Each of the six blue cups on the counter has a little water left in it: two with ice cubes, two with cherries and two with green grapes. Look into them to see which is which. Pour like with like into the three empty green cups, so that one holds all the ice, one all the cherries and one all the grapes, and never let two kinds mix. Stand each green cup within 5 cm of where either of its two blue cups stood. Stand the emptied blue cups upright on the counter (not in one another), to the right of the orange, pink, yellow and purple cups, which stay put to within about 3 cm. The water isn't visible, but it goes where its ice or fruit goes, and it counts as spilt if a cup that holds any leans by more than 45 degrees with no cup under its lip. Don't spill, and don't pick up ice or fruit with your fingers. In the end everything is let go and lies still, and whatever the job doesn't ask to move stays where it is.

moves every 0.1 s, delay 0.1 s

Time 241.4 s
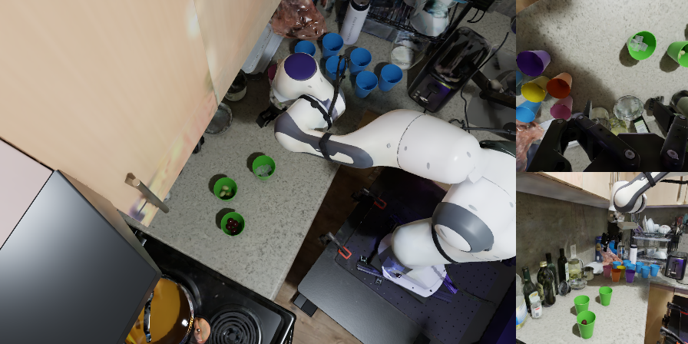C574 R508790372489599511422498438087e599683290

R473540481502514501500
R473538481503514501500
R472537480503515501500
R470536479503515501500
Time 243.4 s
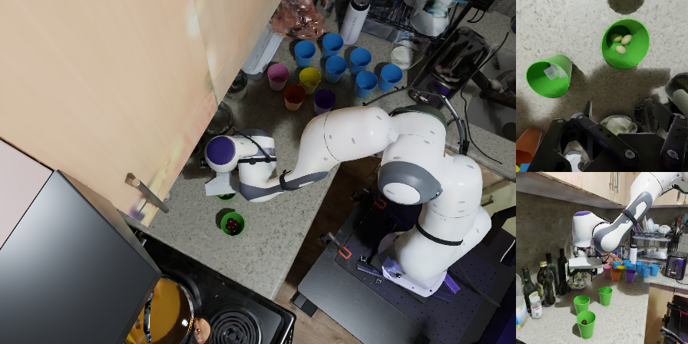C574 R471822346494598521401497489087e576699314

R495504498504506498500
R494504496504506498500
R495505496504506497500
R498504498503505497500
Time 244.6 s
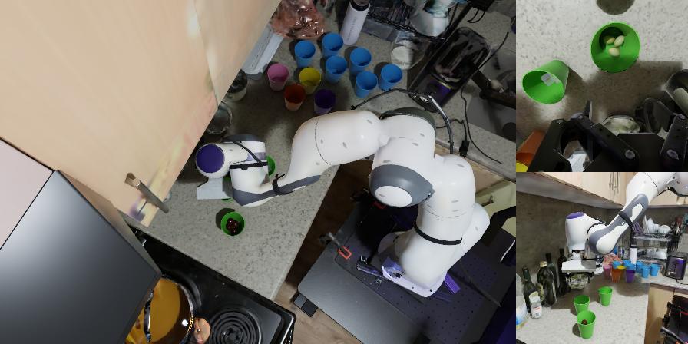C574 R468823345498597525400499496087e572702313

hold
hold
hold
hold
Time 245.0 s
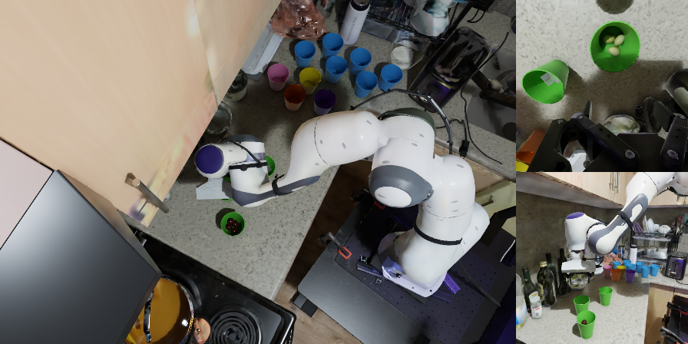C574 R468823345498597525400499496087e572702313

hold
hold
hold
hold
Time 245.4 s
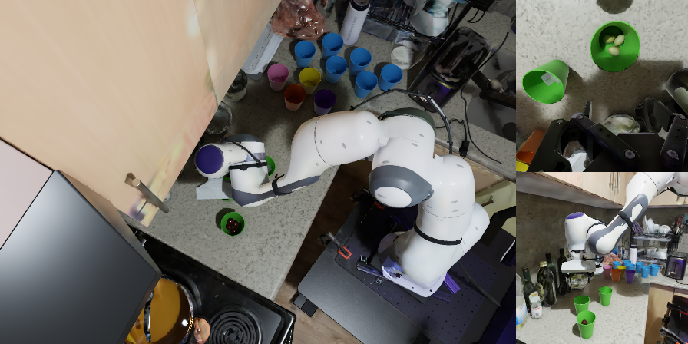C574 R468823345498597525400499496087e572702313

hold
hold
hold
hold
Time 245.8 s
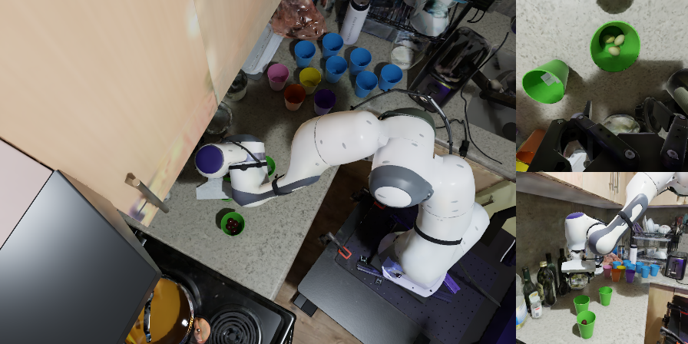C574 R468823345498597525400499496087e572702313

hold
hold
hold
hold
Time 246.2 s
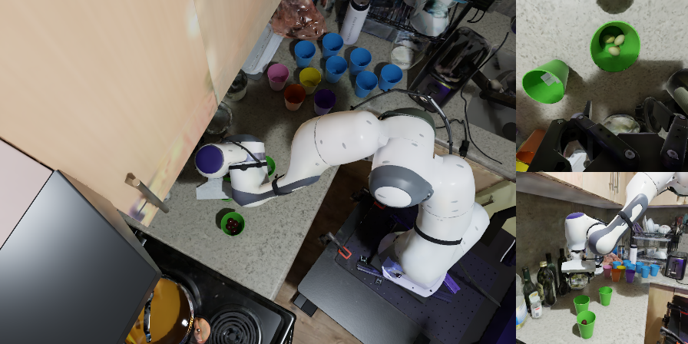C574 R468823345498597525400499496087e572702313

done
